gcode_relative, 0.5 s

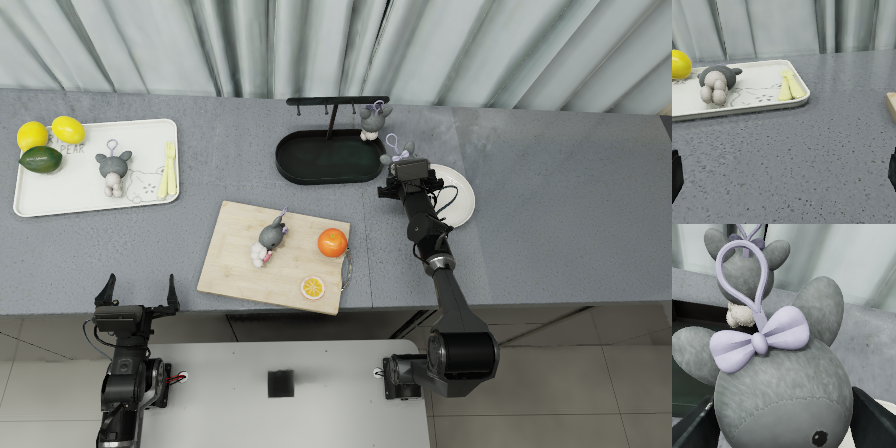R 424 -279 151, 91 1 -41, 10 -97 20, 59. L 182 289 71, 99 4 -11, 3 -100 -7, 106. Camera -122 -1 984, 43 -12 -89, -4 -99 12

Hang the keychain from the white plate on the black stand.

T1 G91 G1 X39.4 Y90.1 Z-16.1 A23.9 B-12.1 C-0.7 S29.7
